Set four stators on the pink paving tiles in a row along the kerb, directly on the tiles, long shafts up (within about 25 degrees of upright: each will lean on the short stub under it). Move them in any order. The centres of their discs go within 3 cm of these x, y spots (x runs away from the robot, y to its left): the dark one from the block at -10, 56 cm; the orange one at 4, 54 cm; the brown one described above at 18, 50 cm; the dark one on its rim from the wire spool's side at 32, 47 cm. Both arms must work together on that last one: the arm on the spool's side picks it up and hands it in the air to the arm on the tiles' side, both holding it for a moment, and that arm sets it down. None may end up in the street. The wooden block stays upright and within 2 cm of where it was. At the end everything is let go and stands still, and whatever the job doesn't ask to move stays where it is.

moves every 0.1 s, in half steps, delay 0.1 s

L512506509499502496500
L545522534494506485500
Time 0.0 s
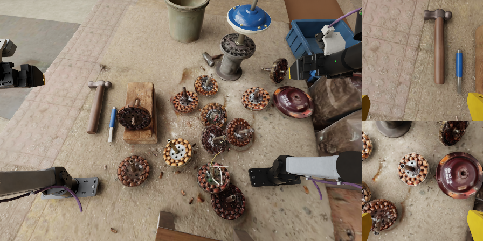C562 R605602344498588548600498507094 L383604333499589545600497507093

L595546564486512471500
L658574590475518456500
L709590592466518448500
L742598572458512446500
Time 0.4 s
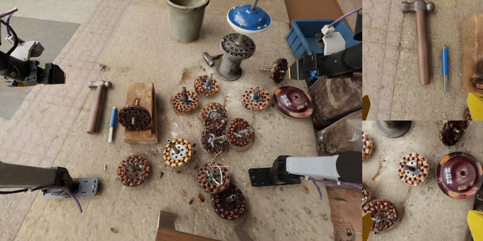C562 R605602344498588548600498507094 L403616343516594530599484498093

L756596540453506450500
L742586511452502458500
L703566489458498466500
L643538484469494475500
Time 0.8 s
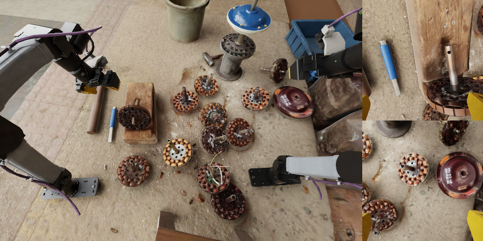C562 R605602344498588548600498507094 L440635346533594501594467496093

L578508492484490482500
L538488501493490488500
L518484507497492490500
L514486505498496491500
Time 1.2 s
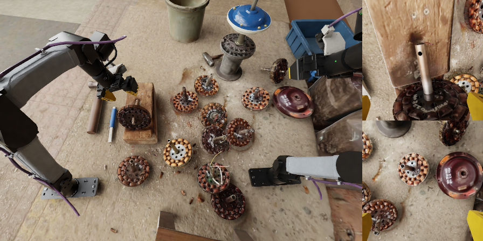C562 R605602344498588548600498507094 L449638344537593496593463500093

L515488504498496491500
L512488503500498493500
L511490504498498494500
L507494502
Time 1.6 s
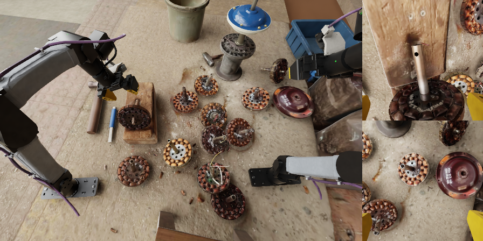C562 R605602344498588548600498507094 L450636345540592497592460502093

L504500499
L499506496
L499506496
L498504497
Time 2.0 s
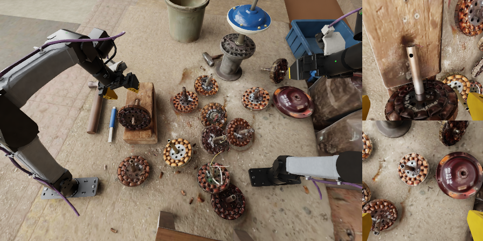C562 R605602344498588548600498507094 L451636345541591497591459502093

L498504497
L498502497
L498502497
hold
L502508493489500508500
L506514488478502514500
L509520481467502519500
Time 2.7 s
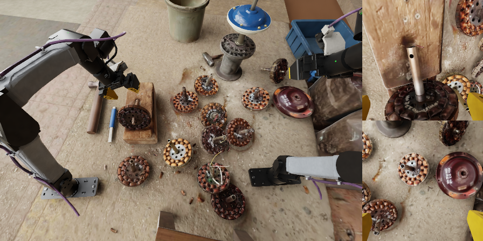C562 R605602344498588548600498507094 L452637347539592493592461504093

L507526470461502524500
L510544450457502526460
L510560440457502529460
L501548447466500525460
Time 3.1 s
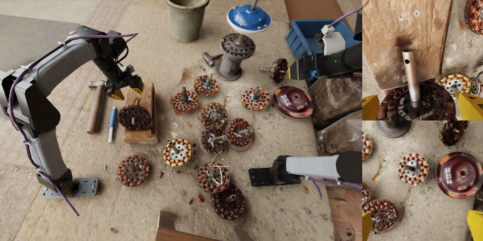C562 R605602344498588548600498507094 L456643344533592478594468508054

L500548456480500520481
L498548464491500514490
L498548467494500512500
L502542476500500507500
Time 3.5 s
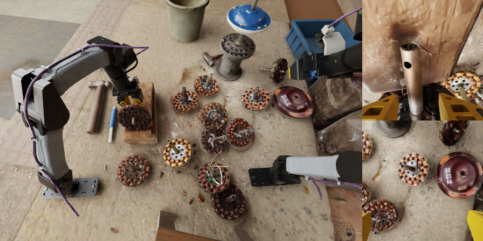C562 R605602344498588548600498507094 L457653338527590466596476512036

L503522490506500505500
L499512496508500504500
L498500497508502504500
L498500497508502504500
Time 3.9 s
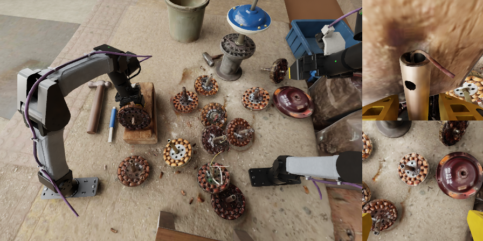C562 R605602344498588548600498507094 L458655337526590466596477513036

L498500497508502504500
L498502497508502504500
L498502497507504502500
L498502497507504502500
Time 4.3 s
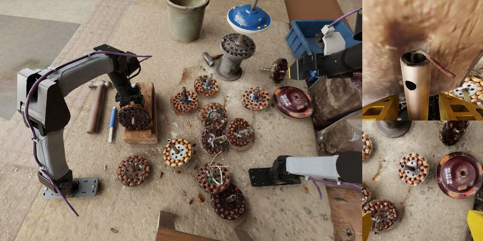C562 R605602344498588548600498507094 L458655337527590467596477513036

L498502497507504502464
L498502497505504504464
L498498497504502502485
L499498498501502502484
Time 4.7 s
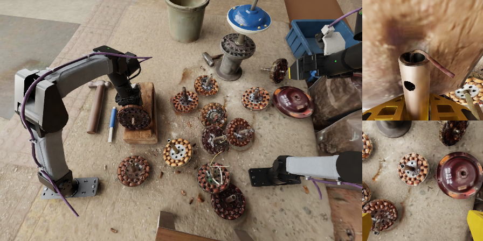C562 R605602344498588548600498507094 L458656337526591469596477512016

L499498498501502502484
L499484498
L499470498
L499428498504500499490
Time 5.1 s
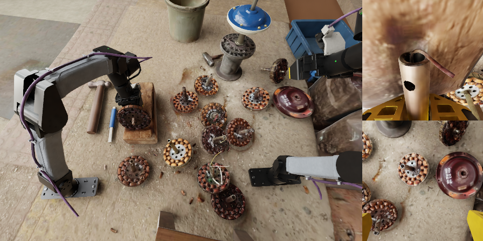C562 R605602344498588548600498507094 L458655337525592470597477511016

L498388501508500497490
L476368501518496501490
L458352486524490505490
L435360476530486510490
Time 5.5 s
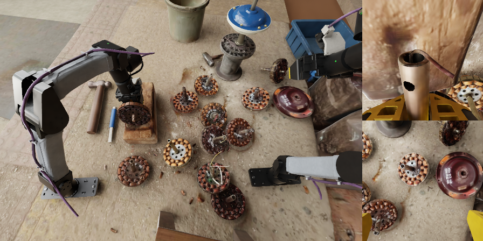C562 R605602344498588548600498507094 L457650340518596479598482505017

L444372472522486506490
L438378466525484507490
L438396466523482508490
L429406468528480511490
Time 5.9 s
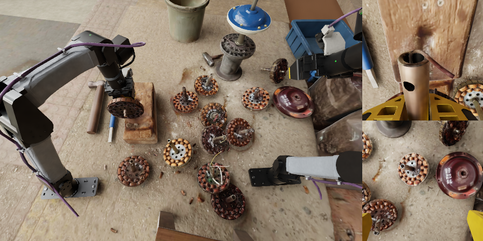C562 R605602344498588548600498507094 L448639340508600498599492507016

L441410474528482507490
L457414482526484501490
L476426488518488494490
L487438490513492490490
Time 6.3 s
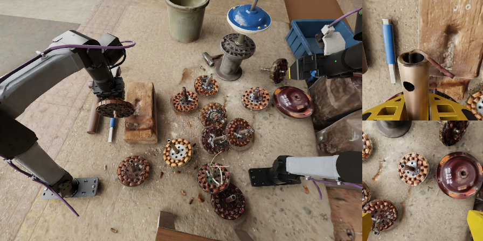C562 R605602344498588548600498507094 L442634339501600507599498511016

L493446488510494490490
L496446488509494488490
L497442490509496488490
L498442491510496487490
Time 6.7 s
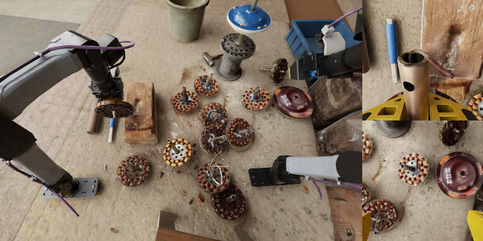C562 R605602344498588548600498507094 L442634339501600506599499512016

L497444492509496488490
L498450494507496490490
L499466496504498492490
L502486496
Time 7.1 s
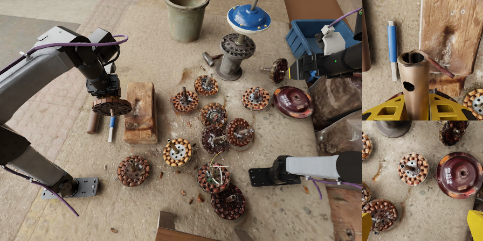C562 R605602344498588548600498507094 L441627337504599512599494513016

L503502498
L504508502
L506506505
L505506506
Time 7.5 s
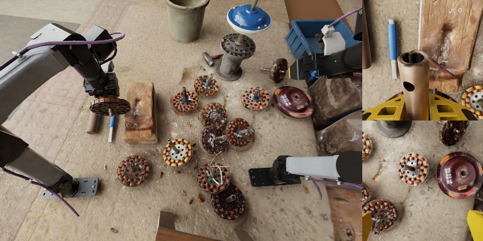C562 R605602344498588548600498507094 L441626337505599511599493513017

L503506508
L503506508
L503506508
L505506506
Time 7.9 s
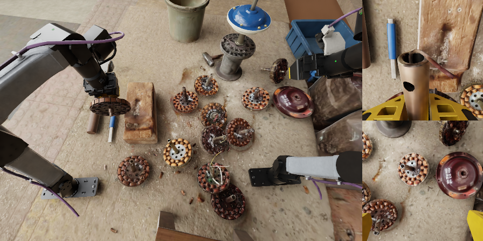C562 R605602344498588548600498507094 L441626337506599511599493514017

L504506505
L496508511500496503490
L468516524503484508490
L424528541506466518490
L370544556510444530490
L317560558512426543490
L267570548513410558490
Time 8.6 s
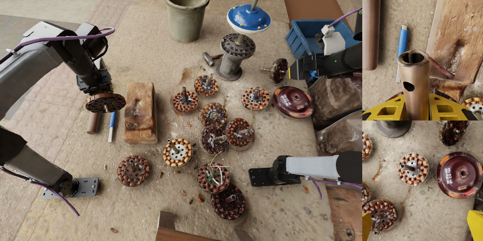C562 R605602344498588548600498507094 L423632344495599512591499541017

L231564527517400570490
L209552494518394579490
L289526484515426564490
L287512454512426570490
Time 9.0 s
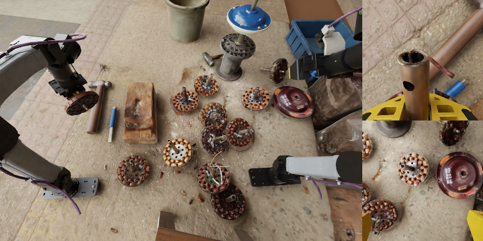C562 R605602344498588548600498507094 L385643345466594504556517581017

L277498421511420579490
L254502379509406590490
L299486390502428580490
L310464367494432589490
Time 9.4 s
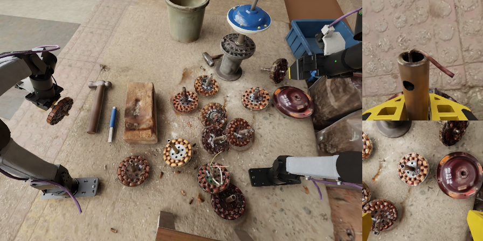C562 R605602344498588548600498507094 L356650331448584485510524597017

L333450355492436593490
L344452332490432594490
L352446313480432597490
L381432322471444591490
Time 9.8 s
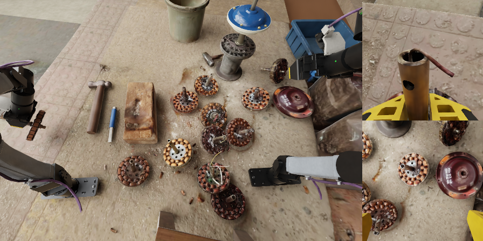C562 R605602344498588548600498507094 L339652313440572466472521594017

L415424359467462584490
L443420403469478573490
L462422441471492561490
L470426460471500551490
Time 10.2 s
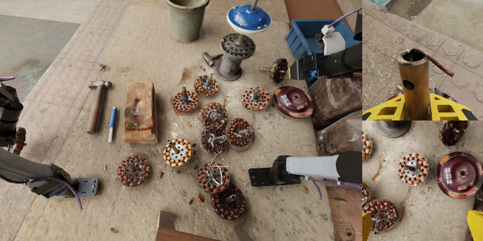C562 R605602344498588548600498507094 L331652299437561452451517585017

L475428463470502547490
L479430461466504542490
L480430460464504542490
L481430461464504542490
